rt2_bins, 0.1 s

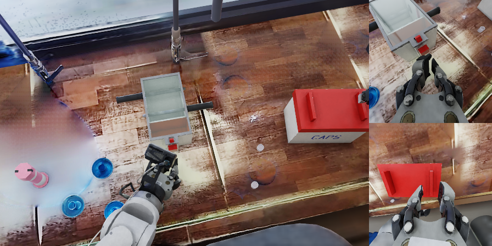R 447 -490 177, 34 -6 -94, -19 -98 -1, 38. L 424 18 56, 70 -52 -50, -60 -80 0, 0. Camera 188 38 898, 37 -8 -92, -21 -98 0

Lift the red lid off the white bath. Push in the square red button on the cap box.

0 128 127 126 128 128 128 174 128 128 128 128 128 128 255
